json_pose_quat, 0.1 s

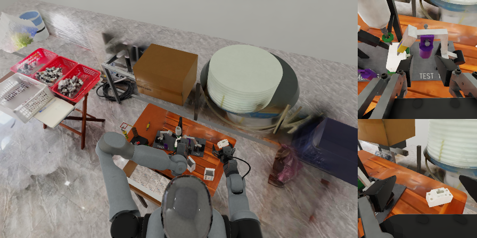R 542 -217 144, 95 14 -26, 15 -99 1, 98. L 537 -2 130, 75 -16 -64, -20 -98 1, 38. Camera -110 4 1338, 57 3 -82, 3 -100 -2
{"right": {"position": [0.542, -0.217, 0.144], "rotation": [0.043, -0.793, -0.062, -0.605], "gripper": 0.098}, "left": {"position": [0.537, -0.002, 0.130], "rotation": [0.048, 0.901, -0.090, 0.421], "gripper": 0.038}}

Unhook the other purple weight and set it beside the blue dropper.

{"left": {"position": [0.538, -0.004, 0.130], "rotation": [0.046, 0.902, -0.088, 0.420], "gripper": 0.039}}
